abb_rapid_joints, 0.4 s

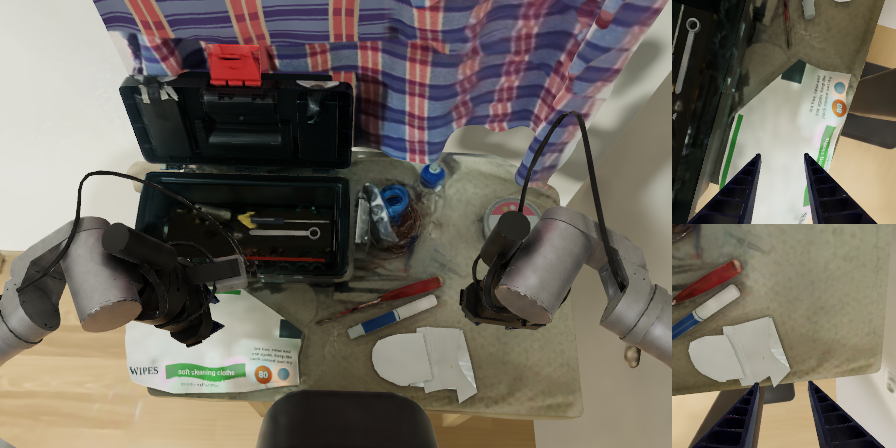R joints -99 -88 74 -120 -106 86 -27, 316 -250 171, 9 -1 -100, -11 -99 0, 44. L joints -54 78 -23 -125 100 87 102, 319 171 170, 11 -36 -93, -96 -29 0, 39. Camera 67 -15 1090, 40 1 -91, 3 -100 0
T_ROB_R: MoveAbsJ [-99.0,-87.9,74.1,-119.8,-106.2,86.0,-26.9], vmax, fine, tool0;
T_ROB_R: g_MoveTo 43.7;
T_ROB_L: MoveAbsJ [-53.8,78.2,-23.2,-124.8,100.0,87.0,102.4], vmax, fine, tool0;
T_ROB_L: g_MoveTo 39.3;

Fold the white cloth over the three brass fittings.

T_ROB_R: MoveAbsJ [-98.9,-87.8,73.9,-119.9,-106.4,85.8,-27.2], vmax, fine, tool0;
T_ROB_R: g_MoveTo 44.6;
T_ROB_L: g_MoveTo 38.1;
